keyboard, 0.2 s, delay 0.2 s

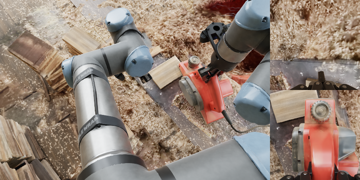R 256 643 299, 1 100 -1, 93 0 36, 33. L 33 745 335, 26 95 -16, -52 27 81, 0. Camera 811, 0 93 37, 100 0 0

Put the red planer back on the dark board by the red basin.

R> d6 s5 x33
